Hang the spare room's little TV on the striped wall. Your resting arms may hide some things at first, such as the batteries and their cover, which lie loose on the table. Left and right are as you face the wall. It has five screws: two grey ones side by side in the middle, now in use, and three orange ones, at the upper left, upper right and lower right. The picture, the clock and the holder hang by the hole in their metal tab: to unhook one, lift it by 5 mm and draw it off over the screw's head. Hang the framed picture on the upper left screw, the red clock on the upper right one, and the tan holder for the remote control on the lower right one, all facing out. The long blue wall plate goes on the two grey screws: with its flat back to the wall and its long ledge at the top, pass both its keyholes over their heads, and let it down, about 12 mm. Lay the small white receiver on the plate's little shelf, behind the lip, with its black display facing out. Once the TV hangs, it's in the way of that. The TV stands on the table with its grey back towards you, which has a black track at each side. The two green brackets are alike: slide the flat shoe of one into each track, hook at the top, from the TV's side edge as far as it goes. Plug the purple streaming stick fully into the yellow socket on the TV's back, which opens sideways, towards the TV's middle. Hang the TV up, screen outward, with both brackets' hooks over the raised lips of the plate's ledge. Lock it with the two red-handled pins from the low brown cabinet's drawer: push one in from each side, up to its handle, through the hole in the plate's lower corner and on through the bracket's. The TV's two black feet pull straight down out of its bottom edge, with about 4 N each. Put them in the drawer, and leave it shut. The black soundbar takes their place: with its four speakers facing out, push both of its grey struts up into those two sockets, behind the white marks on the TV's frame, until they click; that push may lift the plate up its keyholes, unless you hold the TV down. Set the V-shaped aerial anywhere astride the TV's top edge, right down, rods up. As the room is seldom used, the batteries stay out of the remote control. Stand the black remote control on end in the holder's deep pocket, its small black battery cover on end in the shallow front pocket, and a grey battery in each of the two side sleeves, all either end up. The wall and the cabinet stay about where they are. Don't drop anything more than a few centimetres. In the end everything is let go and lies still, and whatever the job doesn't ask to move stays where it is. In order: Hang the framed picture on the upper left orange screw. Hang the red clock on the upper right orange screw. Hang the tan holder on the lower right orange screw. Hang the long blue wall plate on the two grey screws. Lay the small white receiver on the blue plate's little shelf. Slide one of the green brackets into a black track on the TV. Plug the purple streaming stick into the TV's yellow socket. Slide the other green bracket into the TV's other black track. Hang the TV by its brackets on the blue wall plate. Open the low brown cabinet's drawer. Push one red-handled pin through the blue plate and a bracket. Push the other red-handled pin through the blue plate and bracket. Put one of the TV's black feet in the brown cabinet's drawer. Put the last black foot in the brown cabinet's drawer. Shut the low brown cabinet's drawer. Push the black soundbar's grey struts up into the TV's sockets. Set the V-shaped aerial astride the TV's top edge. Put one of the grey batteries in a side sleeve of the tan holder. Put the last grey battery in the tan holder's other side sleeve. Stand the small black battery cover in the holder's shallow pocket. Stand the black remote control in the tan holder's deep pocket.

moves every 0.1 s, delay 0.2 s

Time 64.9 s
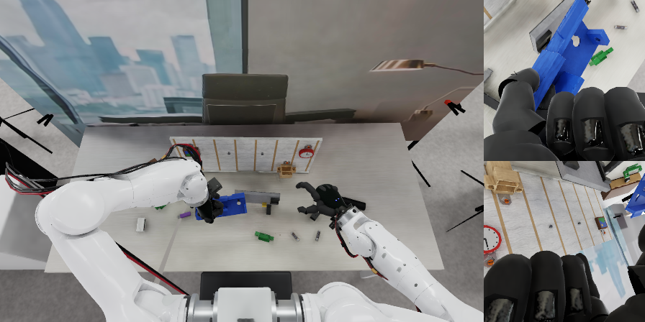C563 R551740336415552505504515401059e625692234 L476749340529566569513569428010e414640295

L518490521518503502494
L519495523518503502494
L519502526518503502494
L518507527518503502494
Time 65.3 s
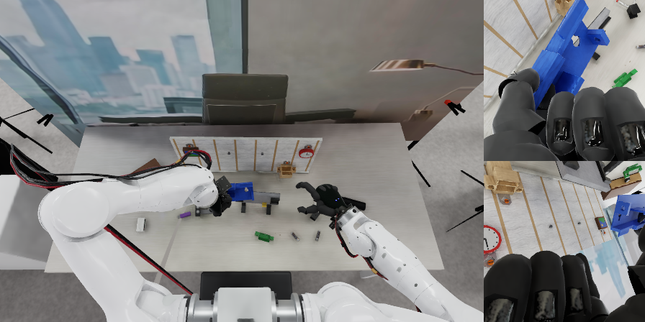C563 R551740336415552505504515401059e625692234 L483742349530546584508586450010e420636295

L511507516510501501494
L510510516509501501494e512513514
L513511526514502501494
L511512519510501501494
